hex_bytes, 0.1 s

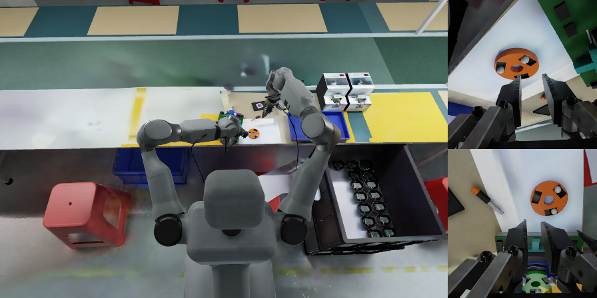R 217 1107 808, -18 98 3, -20 0 -98, 17. L 125 1182 745, 39 80 45, -75 0 66, 21. Camera 1257, 0 88 47, 100 0 0

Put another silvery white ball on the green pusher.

8217FB7FA800800800D4B80D7FA81F800800800CC1
